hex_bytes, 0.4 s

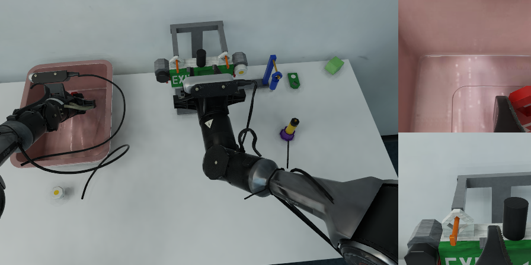R 12 484 385, -14 9 99, 99 3 14, 45. L -340 657 432, -7 71 70, 100 1 9, 27. Camera 703, 0 89 45, 100 0 0

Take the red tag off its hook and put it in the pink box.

7887BF82F7D47FD7D28E17FD8047FF80C81180BD5E
